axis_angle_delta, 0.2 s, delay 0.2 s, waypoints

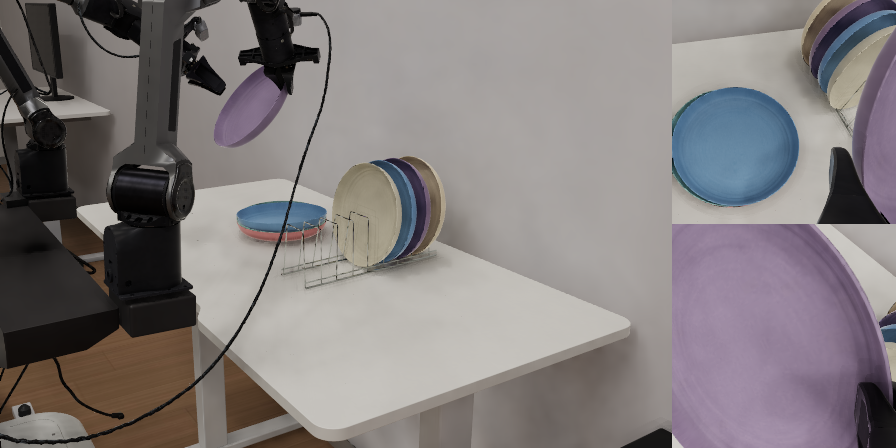R 376 15 344, 43 40 -81, 71 -70 3, 4. L 322 204 330, 65 -47 -60, -39 -88 28, 33. Camera -292 -1201 498, 51 81 -29, 84 -54 0

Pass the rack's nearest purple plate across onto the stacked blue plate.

right position: 0.0 0.0 -0.1; rotation: 0.83 0.47 0.31 0.4; gripper: 0.0
left position: 2.5 -1.6 -2.2; rotation: -0.22 -0.96 -0.14 1.1; gripper: 3.2
